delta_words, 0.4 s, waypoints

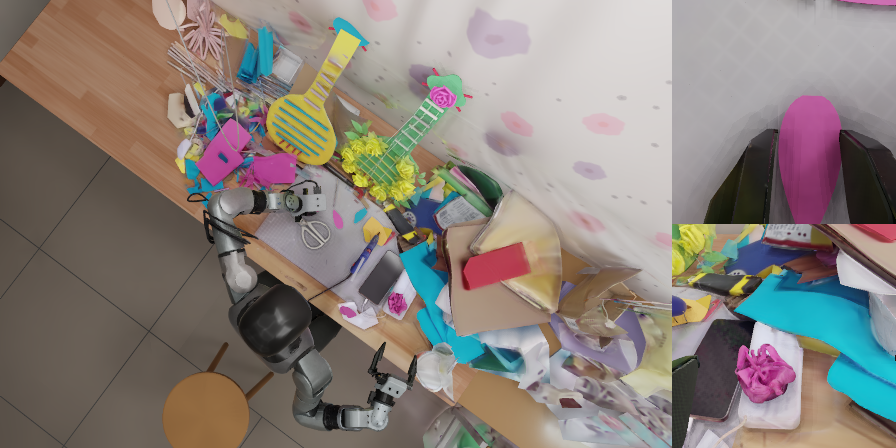R 165 1189 -248, 38 26 89, 91 6 -41, 82. L -71 1362 157, 47 88 1, 4 -1 -100, 24. Camera 1373, 0 100 8, 100 0 0

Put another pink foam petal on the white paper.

R right 0 tipaway 0 L left 5 up 14 near 3 tipleft 1 close 5
